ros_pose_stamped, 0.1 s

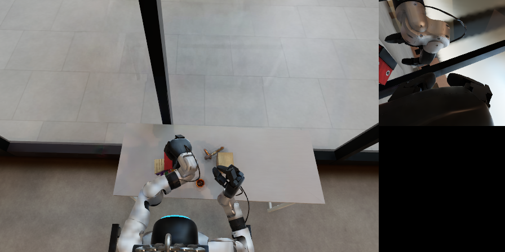R 274 -145 289, 62 73 29, 1 -38 92, 19, tips -20 75 128, -20 99 122, -51 43 53. L 354 13 211, 1 28 -96, 100 5 2, 92, tips 23 22 126, 24 125 126, 47 33 51. Camera 31 -30 1110, 45 -1 -89, 0 -100 2
right_pose: {position: {x: 0.2738, y: -0.1453, z: 0.2888}, orientation: {x: 0.276, y: 0.526, z: 0.784, w: 0.178}}
right_gripper: {position: 0.0194}
right_thumb: {thumb_x: -0.0199, thumb_y: 0.0748, thumb_z: 0.1278}
right_index: {index_x: -0.0199, index_y: 0.0991, index_z: 0.1221}
right_middle: {middle_x: -0.0507, middle_y: 0.0427, middle_z: 0.0533}
left_pose: {position: {x: 0.3540, y: 0.0128, z: 0.2110}, orientation: {x: -0.682, y: -0.718, z: -0.104, w: 0.095}}
left_gripper: {position: 0.0921}
left_thumb: {thumb_x: 0.0231, thumb_y: 0.0217, thumb_z: 0.1262}
left_index: {index_x: 0.0242, index_y: 0.1252, index_z: 0.1261}
left_middle: {middle_x: 0.0472, middle_y: 0.0332, middle_z: 0.0508}

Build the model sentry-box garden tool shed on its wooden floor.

right_pose: {position: {x: 0.2738, y: -0.1451, z: 0.2888}, orientation: {x: 0.276, y: 0.526, z: 0.784, w: 0.179}}
right_gripper: {position: 0.0248}
right_index: {index_x: -0.0197, index_y: 0.0986, index_z: 0.1219}
right_middle: {middle_x: -0.0507, middle_y: 0.0427, middle_z: 0.0532}
left_pose: {position: {x: 0.3540, y: 0.0128, z: 0.2111}, orientation: {x: -0.682, y: -0.717, z: -0.105, w: 0.095}}
left_gripper: {position: 0.0975}
left_thumb: {thumb_x: 0.0231, thumb_y: 0.0223, thumb_z: 0.1263}
left_index: {index_x: 0.0240, index_y: 0.1246, index_z: 0.1262}
